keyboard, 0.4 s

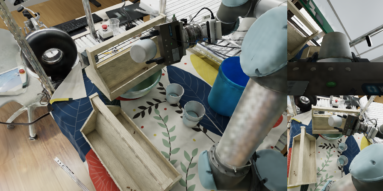R 11 415 533, -93 10 -35, -26 -84 47, 79. Camera 705, 1 79 61, 100 -1 0

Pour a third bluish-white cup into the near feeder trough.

> f21 s18 i11 q3 x41
